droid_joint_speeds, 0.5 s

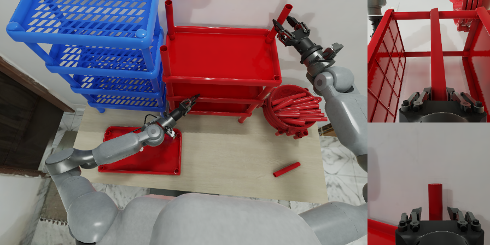R joints 38 24 -73 77 94 4 -20, 764 -297 559, 85 52 0, 52 -85 0, 56. L joints 24 -42 42 -109 40 18 -9, 539 -16 295, 75 -67 -3, -2 2 -100, 29. Camera 121 11 1079, 33 3 -94, 10 -99 0

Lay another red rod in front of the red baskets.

[0.01, 0.00, 0.00, 0.02, -0.02, -0.02, 0.06, 0.99, 0.00, 0.00, 0.00, 0.00, 0.00, 0.00, 0.00, 1.00]
